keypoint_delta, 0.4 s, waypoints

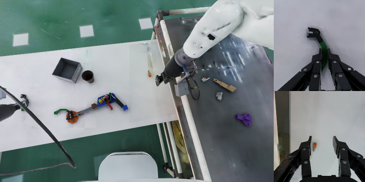R 160 627 256, -10 99 2, -94 -9 -33, 41. L -607 793 185, -11 87 48, 97 0 22, 10. Camera 809, 5 95 32, 100 -5 0

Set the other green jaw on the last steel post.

R500500500504501502496500499 L619462421520498498539495518
